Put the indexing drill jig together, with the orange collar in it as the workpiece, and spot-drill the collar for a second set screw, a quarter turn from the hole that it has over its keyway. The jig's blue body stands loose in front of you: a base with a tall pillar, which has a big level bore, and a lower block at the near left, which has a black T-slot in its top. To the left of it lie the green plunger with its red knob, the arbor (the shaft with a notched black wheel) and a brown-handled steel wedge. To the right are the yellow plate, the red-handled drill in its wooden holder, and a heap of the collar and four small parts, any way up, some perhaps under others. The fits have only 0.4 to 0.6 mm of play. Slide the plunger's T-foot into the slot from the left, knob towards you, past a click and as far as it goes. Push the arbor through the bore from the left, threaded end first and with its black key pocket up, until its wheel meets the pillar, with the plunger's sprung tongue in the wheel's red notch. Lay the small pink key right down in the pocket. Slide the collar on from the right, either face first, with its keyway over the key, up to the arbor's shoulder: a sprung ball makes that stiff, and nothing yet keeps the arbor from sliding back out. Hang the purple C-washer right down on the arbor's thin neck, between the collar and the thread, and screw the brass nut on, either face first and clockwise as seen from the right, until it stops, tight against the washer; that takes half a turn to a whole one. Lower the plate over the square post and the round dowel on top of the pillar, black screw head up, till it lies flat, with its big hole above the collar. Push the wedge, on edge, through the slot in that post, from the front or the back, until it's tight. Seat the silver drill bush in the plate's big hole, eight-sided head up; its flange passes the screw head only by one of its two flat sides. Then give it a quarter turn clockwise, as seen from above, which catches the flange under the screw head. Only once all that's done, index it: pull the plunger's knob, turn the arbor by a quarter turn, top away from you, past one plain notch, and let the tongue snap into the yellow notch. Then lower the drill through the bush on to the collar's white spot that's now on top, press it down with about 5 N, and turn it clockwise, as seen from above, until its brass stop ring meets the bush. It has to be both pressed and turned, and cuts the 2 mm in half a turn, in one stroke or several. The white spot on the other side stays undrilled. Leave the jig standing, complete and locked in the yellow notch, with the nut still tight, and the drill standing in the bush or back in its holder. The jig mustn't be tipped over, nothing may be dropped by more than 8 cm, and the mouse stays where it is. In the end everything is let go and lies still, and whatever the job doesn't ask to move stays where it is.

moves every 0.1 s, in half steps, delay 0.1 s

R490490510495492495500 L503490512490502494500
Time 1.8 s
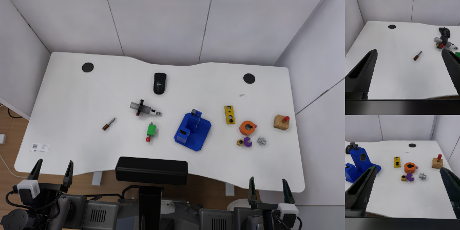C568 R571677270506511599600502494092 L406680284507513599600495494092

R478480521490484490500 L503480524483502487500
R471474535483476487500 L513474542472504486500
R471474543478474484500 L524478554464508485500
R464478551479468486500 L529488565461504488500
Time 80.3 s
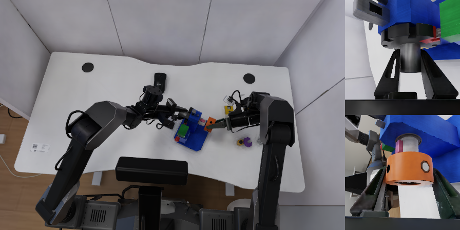C568 R534716326406532489524585548060 L513716339586549514470572437026

hold
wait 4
R496502501
R492500502
R489500505
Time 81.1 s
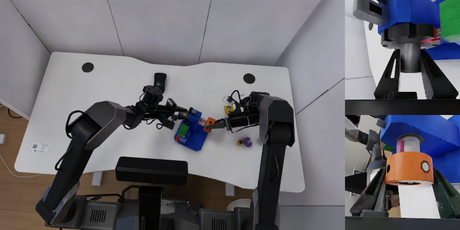C568 R533716326406533489524585548060 L513716339586549514470572437026

R489500505
R489500505
R489498505
R493498504
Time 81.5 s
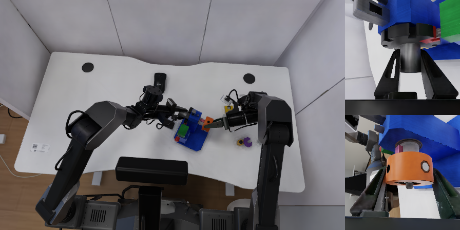C568 R532716327406533489524585547060 L513716339586549514470572437026

R496498501
R496500501
R496500501
R496498501
R496500501
R496500501
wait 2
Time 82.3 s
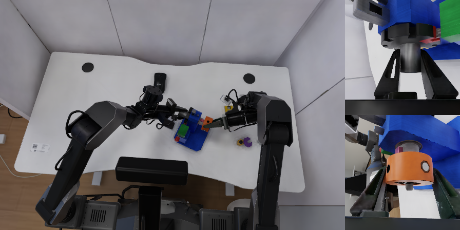C568 R531716327406533489524584548060 L513716339586549514470572437026

hold
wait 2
R498500500500502502490
R492500502501504504490
R487498505501504504490
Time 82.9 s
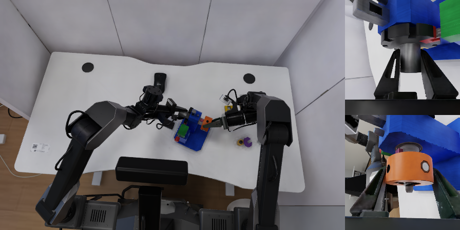C568 R530716327406532489524585548060 L513716339586549514470572437026

R483498508503502503490
R487500505
R489498505
R489498506
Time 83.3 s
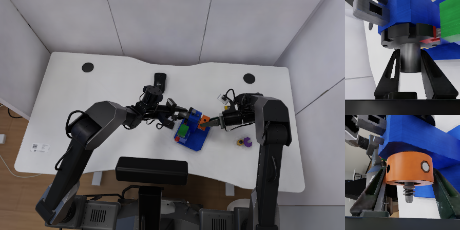C568 R528716329405530491523585548060 L513716339586549514470572437026

R489498505
R491498504
R491498504
R493500504
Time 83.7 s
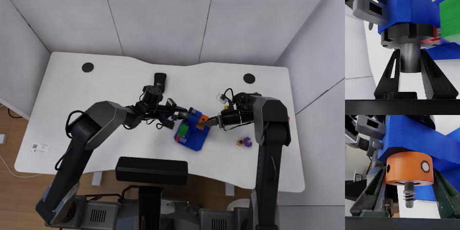C568 R526716329405530491523585547060 L513716339586549514470572437026

R495500503
R498500502
R502500502
hold
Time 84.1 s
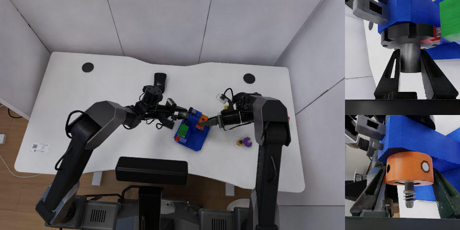C568 R526716329405531491523585547060 L513716339586549514470572437026

hold
hold
hold
R500500502502500500515
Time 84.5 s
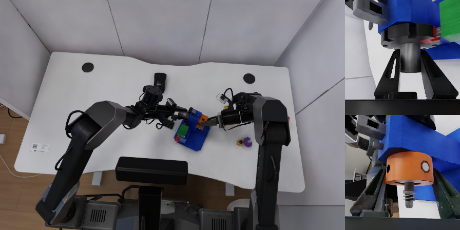C568 R526716329405531491523585548060 L513716339586549514470572437026

R500500500500500500515
R500502500498500500510
hold
hold
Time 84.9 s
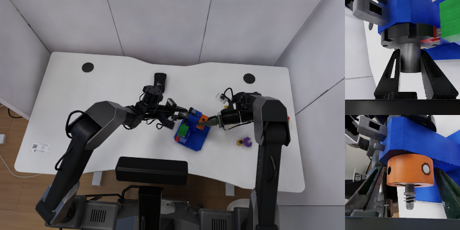C568 R526715329405530491522585548073 L513716339586549514470572437026

hold
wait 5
R518496500502500498500
R537492500
R548494502506494490500
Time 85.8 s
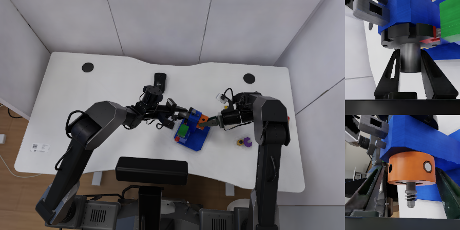C568 R527715329405530490522585549073 L513716339586549514470572437026

R547498500511490483500
R538498496518484478500
R533500493521482475500
R531498491523482474500
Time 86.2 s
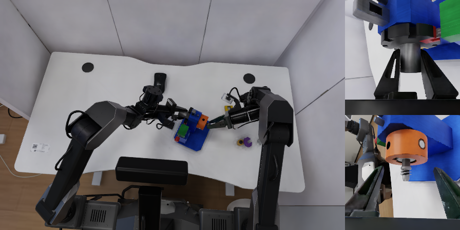C568 R536716327411543484527577558073 L513716339586549514470572437026

R531500491523480476500
R531502491523480474500
R530504489521482475500
R530502489523480474500
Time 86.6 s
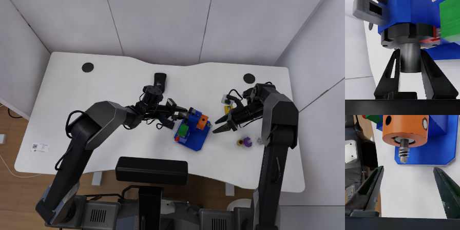C568 R542717325424561480530561573073 L513716339586549514470572437026

R530502487523480474500
R528502488523480474500
R528502488521480475500
R526500488521480475500
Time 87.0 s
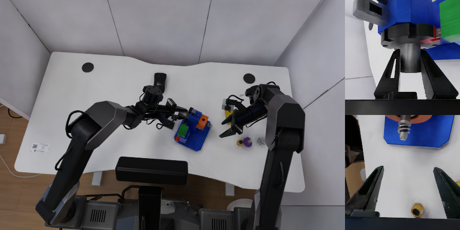C568 R549719323440578481528543586073 L513716339586549514470572437026

R526502486523480474500
R526502486523480474485
R526502486521480475485
R526502486521480475491
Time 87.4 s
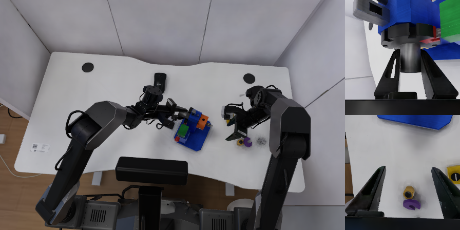C568 R555720320458590486521524595063 L513716339586549514470572437026

R528502486521480475500
R527502484521478475500
R525502484523478474500
R525502484523480474500
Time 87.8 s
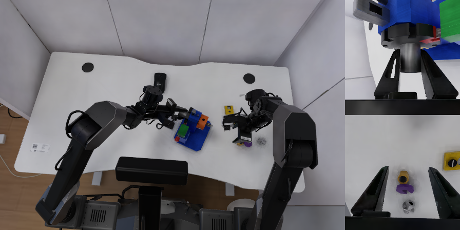C568 R561721318477597496509507599058 L513716339586549514470572437026

R525502484521480475500
R525502484521480475500
R525502484521480475500
R525502484521480475500
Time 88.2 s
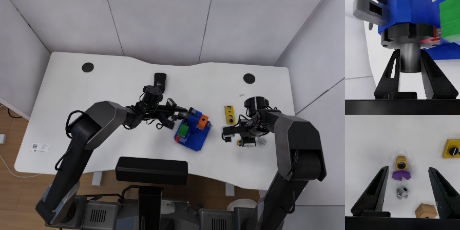C568 R567722316496600509494491599058 L513716339586549514470572437026

R525504484521480475500
R525504484521480475500
R527504484521480475500
R527504484521480475500
